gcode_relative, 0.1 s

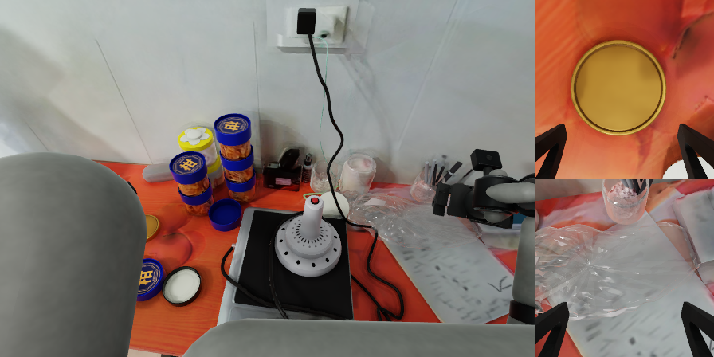R 450 -353 161, 56 -16 -81, -26 -97 1, 89. L 455 460 48, 28 -28 -92, -71 -70 0, 89. Base. Camera 67 57 644, 70 3 -72, 3 -100 -2

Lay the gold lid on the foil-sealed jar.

T2 G91 G1 X1.3 Y2.6 Z-1.2 A0.3 B0.0 C0.3 S90.0
